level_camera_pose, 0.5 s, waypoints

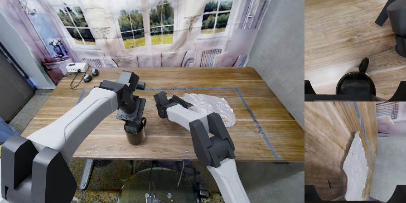R 199 609 511, 68 39 63, 30 -92 24, 43. L -95 514 359, 11 90 43, 97 0 -24, 48. Camera 657, -1 73 68, 100 2 0
R550652378568539563530408524043 L476629340511590543597500476048

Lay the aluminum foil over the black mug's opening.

R553656381567541562531409526043 L477632341511589543597500477039
